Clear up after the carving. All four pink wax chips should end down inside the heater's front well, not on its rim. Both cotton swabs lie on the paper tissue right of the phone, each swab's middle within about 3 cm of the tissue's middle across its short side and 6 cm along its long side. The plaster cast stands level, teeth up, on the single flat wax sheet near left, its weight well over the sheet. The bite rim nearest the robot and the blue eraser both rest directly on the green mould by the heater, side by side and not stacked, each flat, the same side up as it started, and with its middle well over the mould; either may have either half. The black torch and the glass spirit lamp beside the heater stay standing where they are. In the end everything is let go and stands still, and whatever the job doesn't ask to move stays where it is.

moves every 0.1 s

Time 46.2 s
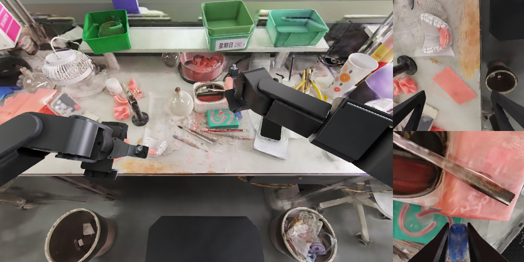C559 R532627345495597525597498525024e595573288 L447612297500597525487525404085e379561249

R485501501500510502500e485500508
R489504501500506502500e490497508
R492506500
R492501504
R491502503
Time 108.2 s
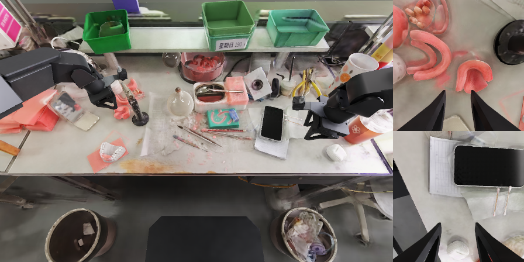C559 R580615315485599505527499596044e634524271 L423628352513599507551500414032e394544286

L501501500
hold
hold
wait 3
L502503501500501500500
L505506502501503500500
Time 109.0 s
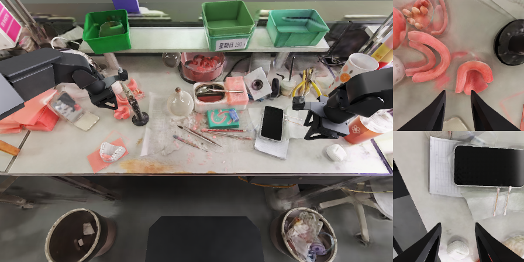C559 R580615315485599505527499596044e634524271 L424629352513599508549500413032e395544286

L504505501
L502505499
L499507499
L499507499
L501506499
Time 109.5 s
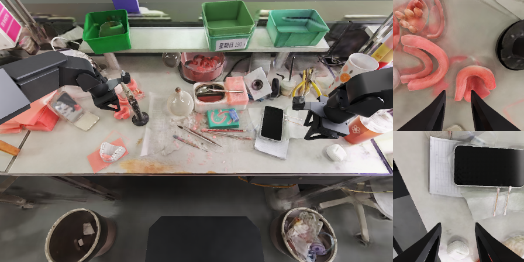C559 R580615315485599505527499596044e634524271 L425631352513599508548501412032e396545287

L500505500
L499506500
L500506499
L500504499499500500495
L500501500499500500495
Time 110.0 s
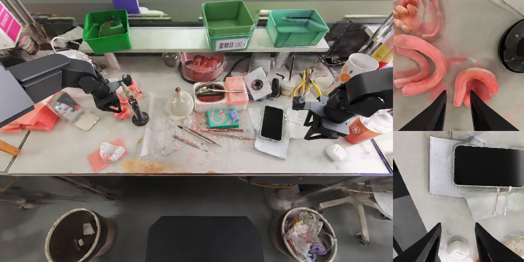C559 R580615315485599505527499596044e634524271 L425634352513599507548500412029e397546288

L500500501500500501491
L500499501500500500491
L501499501500500500491
L500499501500500500491
L501498501501500500492
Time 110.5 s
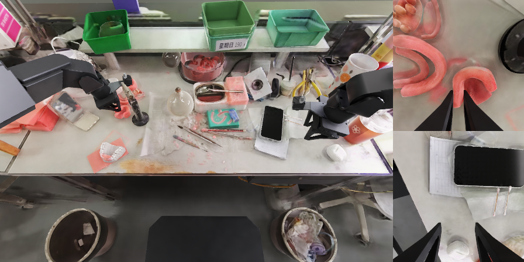C559 R580615315485599505527499596044e634524271 L425634352513599507548500412013e397546288

L499499501501499500494
L500499500500500500495
L499499499500500500495
L500499500500500500506
hold
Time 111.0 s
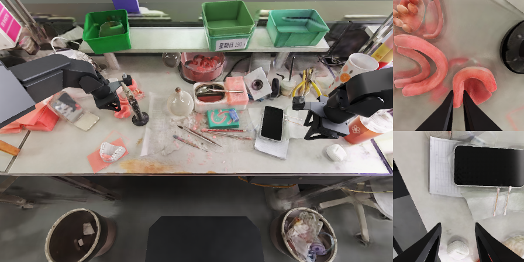C559 R580615315485599505527499596044e634524271 L425634352513599507548500412012e397546288

hold
hold
R499494500
R499488500
R491487504500506501495
R483487509502512502495
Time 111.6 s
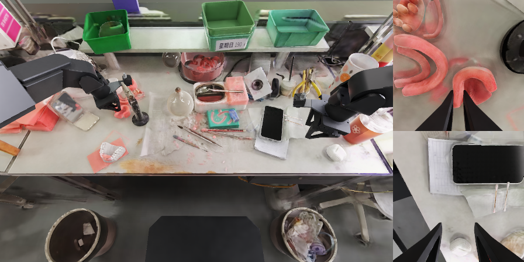C559 R580613316487599505534499594041e634524271 L425634352513599507548500412012e397546288

R471493513502513503492
R461497514501512503494
R465501508500505503500
R463505504499505503500
R466507509499513502500
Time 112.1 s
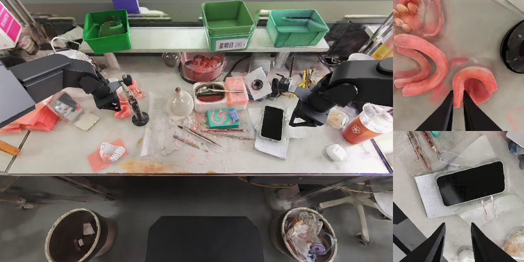C559 R570612324488598513556497583033e630527276 L425634352512599507548500412012e397546288

R468505505499507503500
R463505505500506504500e485520516
R465506510500513503500e482524517
R467507504499508503500
R464505506499508503500
